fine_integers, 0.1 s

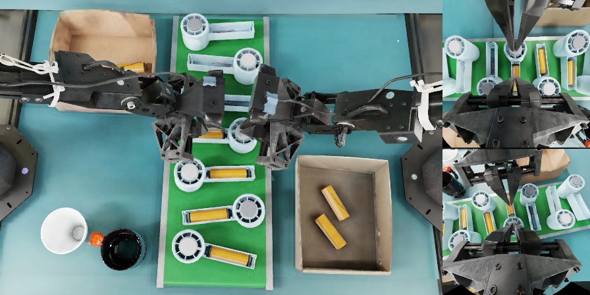R 74 -55 97, 12 66 -74, 98 -19 0, 0. L 78 30 80, 0 -47 -88, -100 1 0, 0. Camera -156 -17 781, 27 1 -96, 2 -100 -1
7422,-5523,9685,-19750,-16300,-7642,0,7760,2952,8049,19395,-19590,4853,0

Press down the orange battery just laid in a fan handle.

7394,-6112,8741,-19950,-16457,-7370,0,7604,3862,5178,19594,-19745,4465,1
